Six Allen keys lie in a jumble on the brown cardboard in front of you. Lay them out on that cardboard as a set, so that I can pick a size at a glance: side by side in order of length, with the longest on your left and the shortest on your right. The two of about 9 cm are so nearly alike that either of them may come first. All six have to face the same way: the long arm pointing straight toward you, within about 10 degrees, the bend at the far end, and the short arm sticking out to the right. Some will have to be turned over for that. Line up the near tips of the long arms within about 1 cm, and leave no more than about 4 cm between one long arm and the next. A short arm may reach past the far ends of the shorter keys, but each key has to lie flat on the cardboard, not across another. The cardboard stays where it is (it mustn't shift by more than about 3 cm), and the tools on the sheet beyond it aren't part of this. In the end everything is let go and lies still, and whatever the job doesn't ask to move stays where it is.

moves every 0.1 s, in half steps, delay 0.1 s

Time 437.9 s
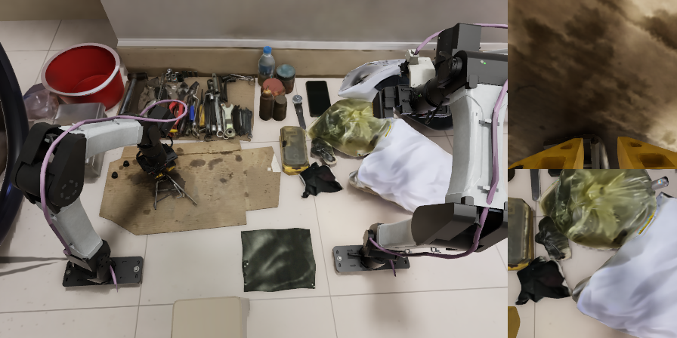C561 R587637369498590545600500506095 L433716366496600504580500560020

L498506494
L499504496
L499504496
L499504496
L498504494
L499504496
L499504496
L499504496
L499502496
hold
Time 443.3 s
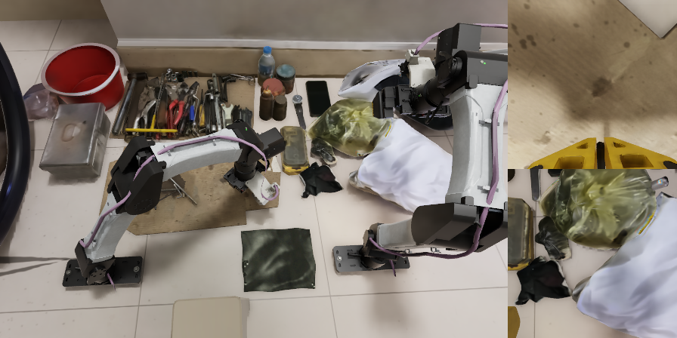C561 R587638369498590545600500506095 L496708348495599509422502438004

L553504465488612518500
L541506466488600518500
L517516471489572520500
L499524475491548519500
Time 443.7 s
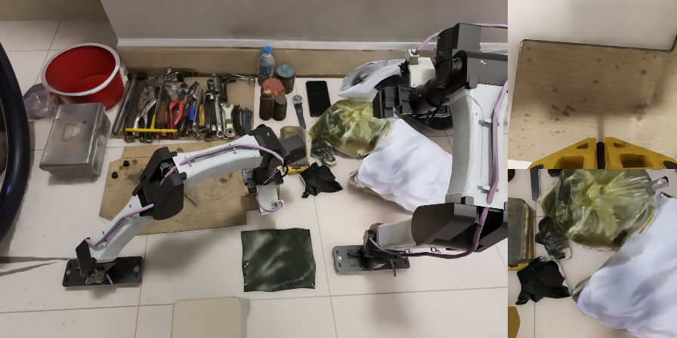C561 R587638369498590545600500506095 L506709346495600508402496483004

L485534477491528519500
L484538479492516517500
L489536482493510512500
L493534483495506512500
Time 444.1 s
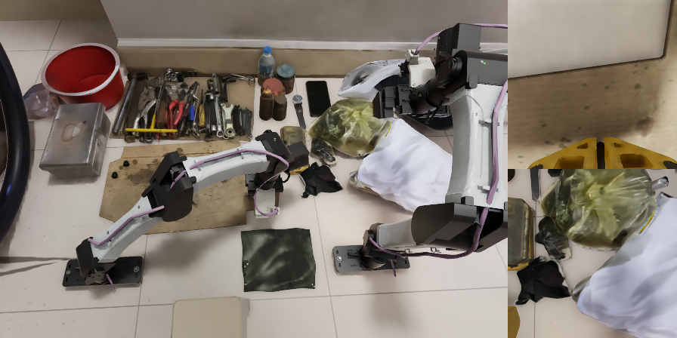C561 R587638369498590545600500506095 L504714345488599505401488493004

L496524485496504509500
L496518486498504507500
L498506486497504505500
L499500488
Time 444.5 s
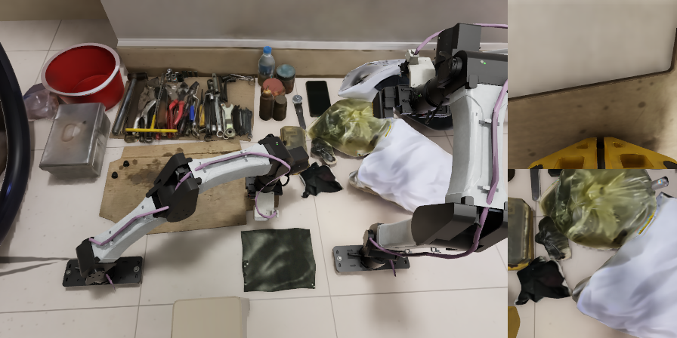C561 R587638369498590545600500506095 L503718344485599504401485494004

L499500488
L501500487
L499500488
L499500488
L499502488
L499502490
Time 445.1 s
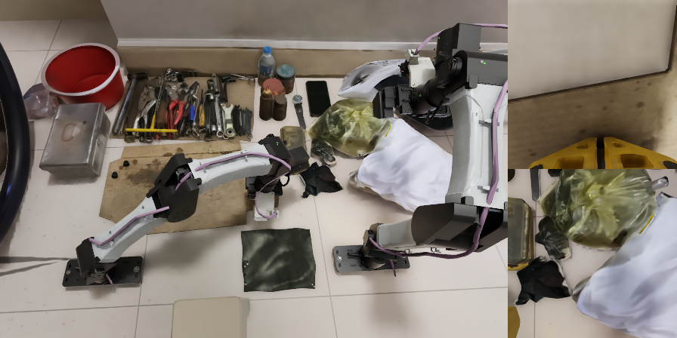C561 R587638369498590545600500506095 L503717344484599503401484495004

L500502494
hold
hold
hold
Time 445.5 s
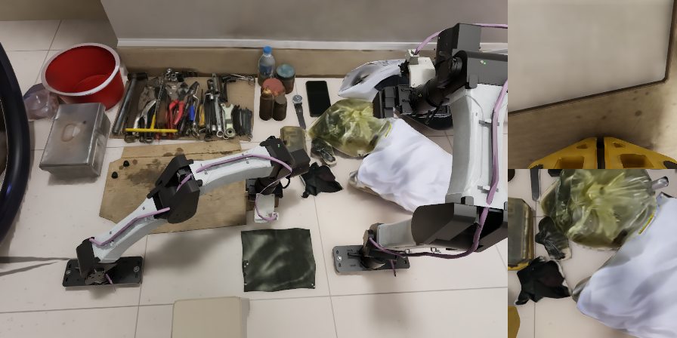C561 R587638369498590545600500506095 L503717343483599503401483496004

L500500500500500500515
L500500500500500500515
L500500500500500500510
hold
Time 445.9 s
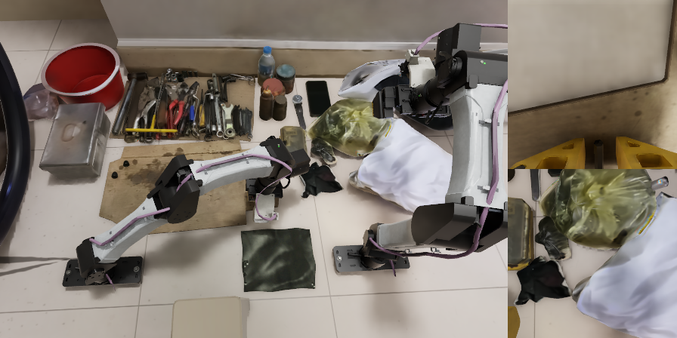C561 R587638369498590545600500506095 L503717343483599503401483496018

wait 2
L502490501501500498500
L505482503503500495500
L507454504505498488500
L510426508509498481500
L488420509510488476500
L468418511511478472500
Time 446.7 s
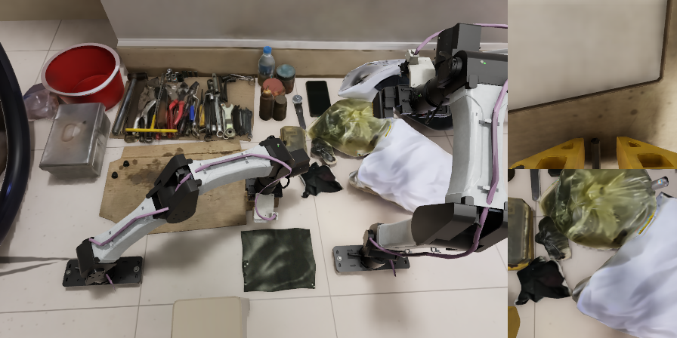C561 R587638369498590545600500506095 L502715342484599504401485495019

L429436513512460468506
L407458523511444464506
L388474529512432461507
L393480533513426457500
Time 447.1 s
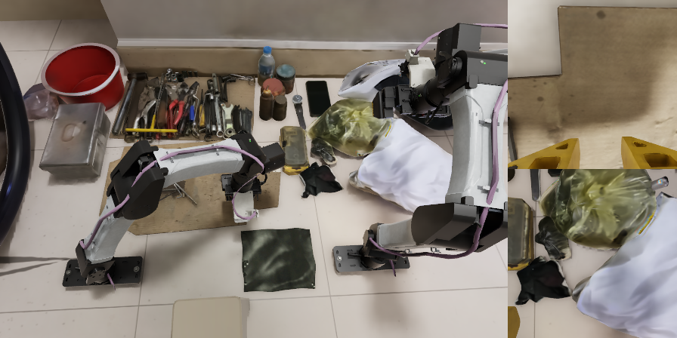C561 R587638369498590545600500506095 L481709341489599503404490475026

L396482530515426455500
L398482528515426455500
L416486525514436461500
L432490525511446466500
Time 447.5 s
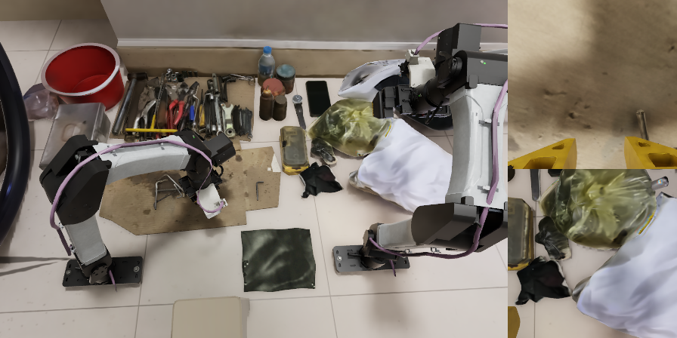C561 R587638369498590545600500506095 L458709341500600505419503442028

L467504517508464477500
L486516510502476485500
L501524504498486492500
L504532501495490497500
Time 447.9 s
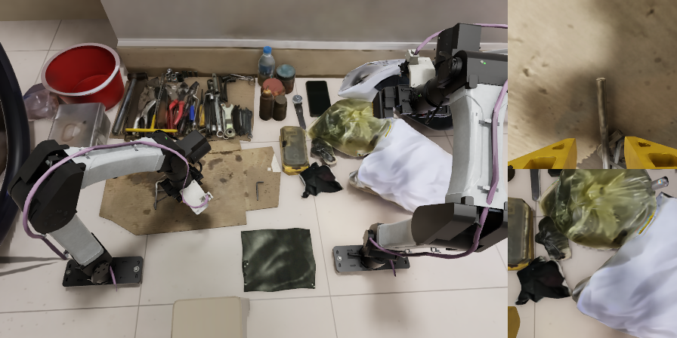C561 R587638369498590545600500506095 L453711342504600506427507432028

L499538498492492500500
L497536497492492500500
L499522498495494497500
L502512501499494496500
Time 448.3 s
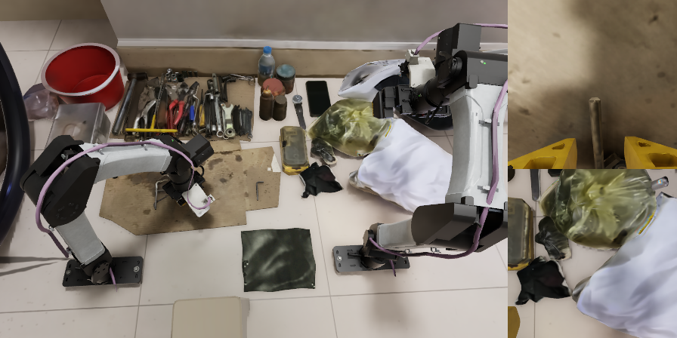C561 R587638369498590545600500506095 L452716341500600501428500431028

L502506501500494494500
L503504503500494494500
L503504503500494494500
L503504503500494494500
L503502503500494494500
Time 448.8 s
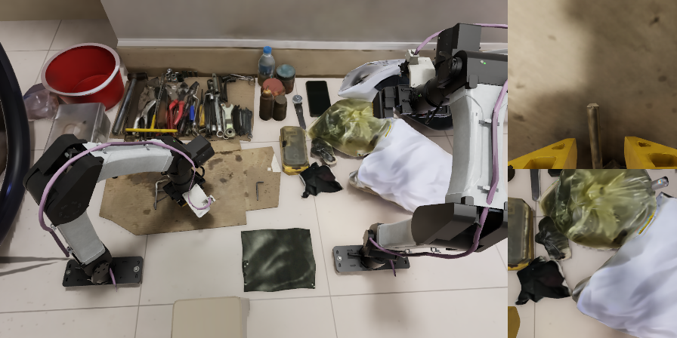C561 R587638369498590545600500506095 L452717341500600500428500431028

L501502502501494496500
hold
hold
L502496501
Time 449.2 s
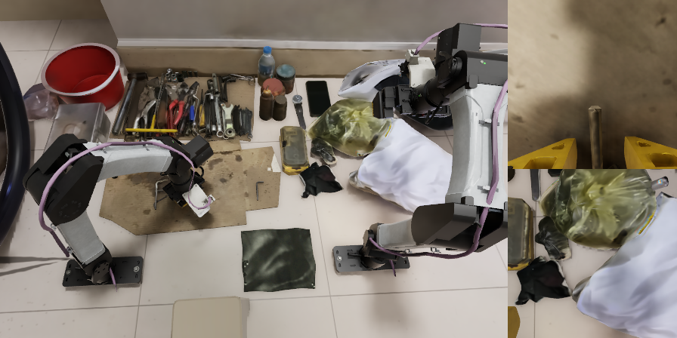C561 R587638369498590545600500506095 L452718341501600500430501429028

L502496501
L501496502
L501496502
L500496500502500499477
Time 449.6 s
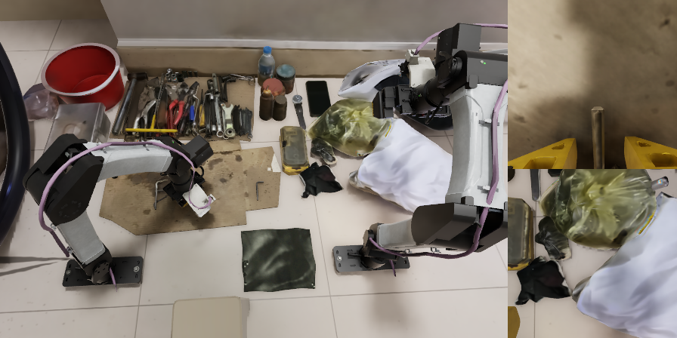C561 R587638369498590545600500506095 L452718341501600500430501429028

L500496500502500499477
L500496500502500499490
L501496502
hold
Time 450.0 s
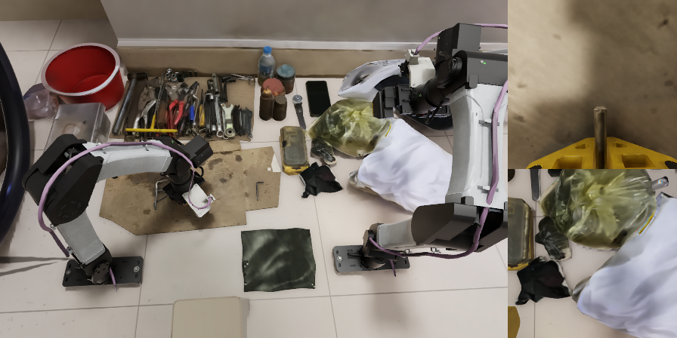C561 R587638369498590545600500506095 L452717341502600500430501429005

hold
R494502500503500503500 L503488503503500497506
R485504500504502505500 L504478505507500494500
R451516497514504521490 L511448511515500486500
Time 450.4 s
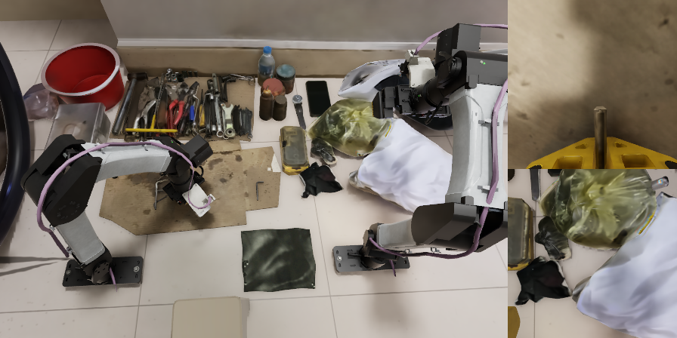C561 R587639369498590544600500505095 L453716342503600502430503429005

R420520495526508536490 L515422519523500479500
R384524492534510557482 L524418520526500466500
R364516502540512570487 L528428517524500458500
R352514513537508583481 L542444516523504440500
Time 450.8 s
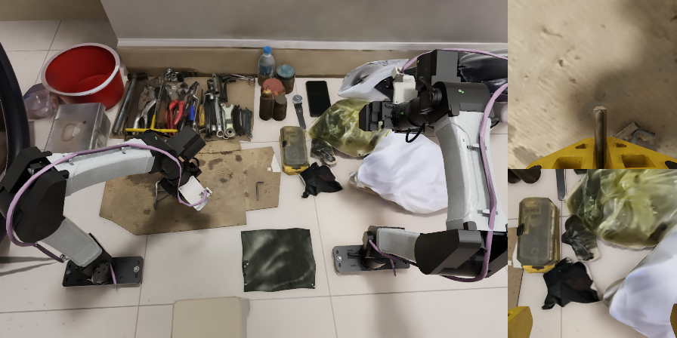C561 R573648364482584552598519504073 L456703345519597516433524430005

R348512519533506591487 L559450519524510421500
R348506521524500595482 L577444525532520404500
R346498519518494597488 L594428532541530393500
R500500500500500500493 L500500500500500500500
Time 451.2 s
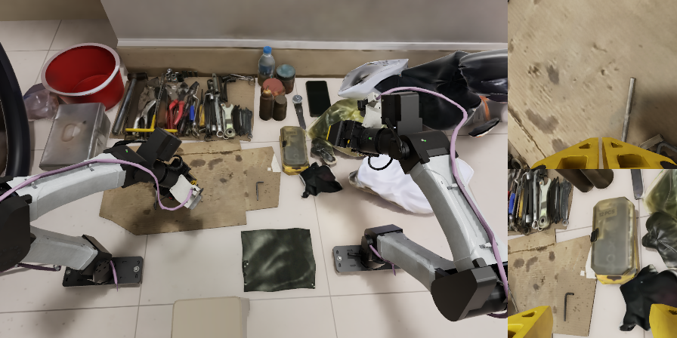C561 R551659362451567556583556506050 L461699345553581524447554435002

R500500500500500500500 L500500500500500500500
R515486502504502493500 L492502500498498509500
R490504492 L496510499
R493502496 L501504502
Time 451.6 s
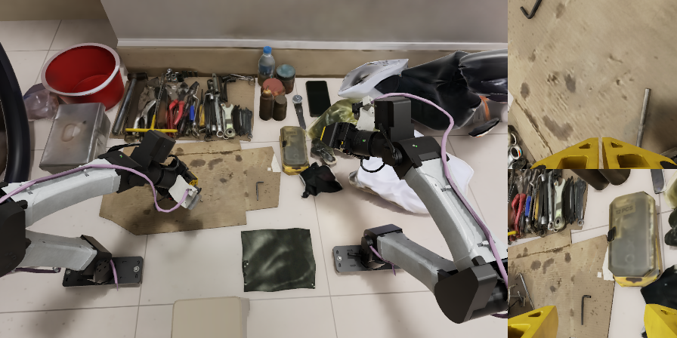C561 R552660362452568555583556504050 L460699344553582523447553434002

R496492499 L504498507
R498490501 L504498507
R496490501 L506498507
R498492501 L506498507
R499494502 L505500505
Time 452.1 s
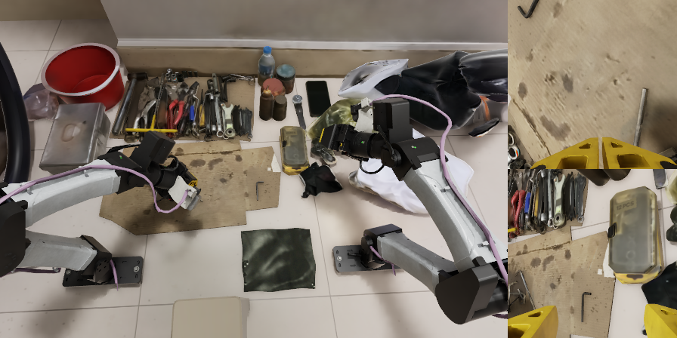C561 R551660362451567555583556505050 L461699345553581524447554435002

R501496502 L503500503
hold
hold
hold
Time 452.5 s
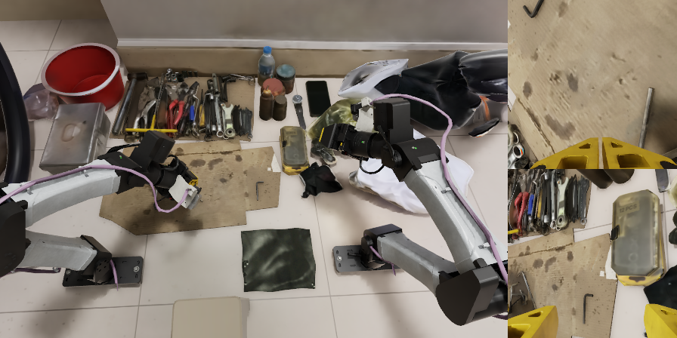C561 R551659362451567556583556506049 L461699345554581524447555435002

hold
L495508505498500507514
L489510513497498513505
L466522542494498539509
L447528572494498562506
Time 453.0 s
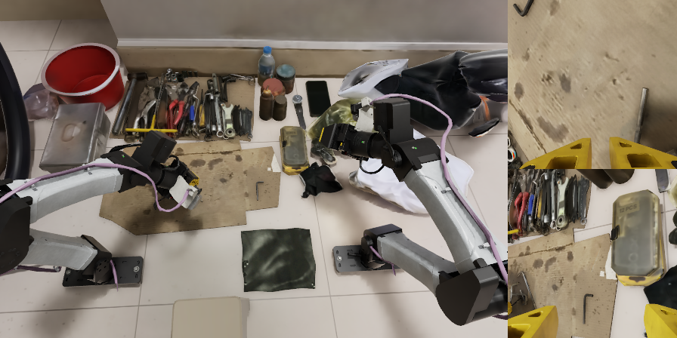C561 R551659362451567556583556506049 L460701346549584522444550433010

L429546583490502577509
L414562571482508586500
L420566532478510572500
L433558504478508556500
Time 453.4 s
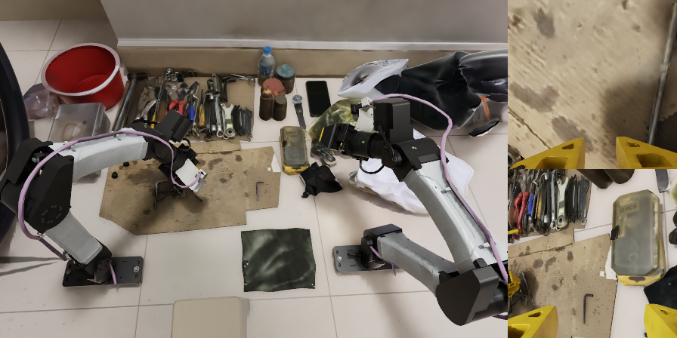C561 R551659362451567556583556506049 L453710362519597516431525432018

L450536485483506536500
L467518486488504524500
L478504494494504516500
L482498496497502511500
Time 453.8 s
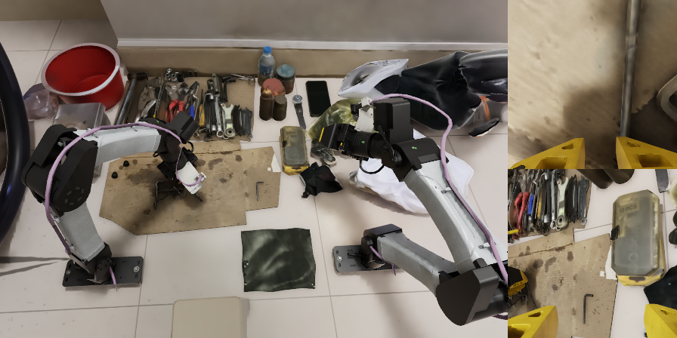C561 R551659362451567556583556506049 L448715360508599509427512432018

L484498496499502511500
L484498496499500511500
L486498495499500511500
L486498495498500509500
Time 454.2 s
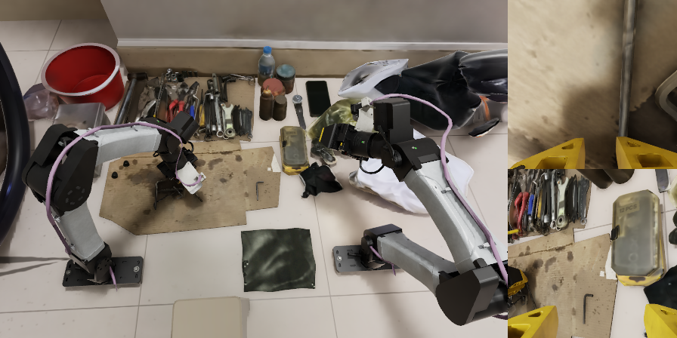C561 R551659362451567556583556506049 L447715360507599509427511432018

L489498497498500507500
L493498498
hold
hold
